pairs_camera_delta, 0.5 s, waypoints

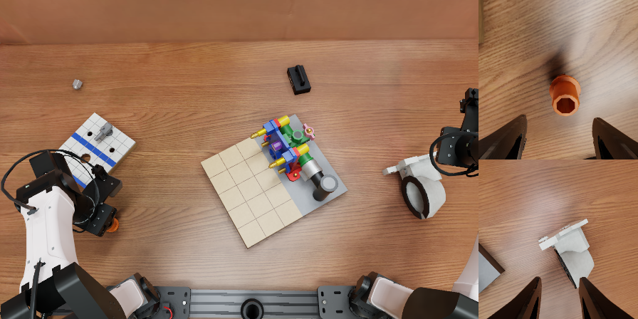R 418 -20 679, 17 -3 98, 97 18 -16, 33. L -328 141 807, -1 35 94, 91 38 -14, 53. Camera 888, 0 -36 -93

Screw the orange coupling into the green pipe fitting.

R: position x=+0 y=+0 z=+0 rotation rx=+0.0 ry=+0.1 rz=+0.0 grip=+1 | L: position x=+5 y=+15 z=+37 rotation rx=+0.6 ry=-2.6 rz=-7.4 grip=+1
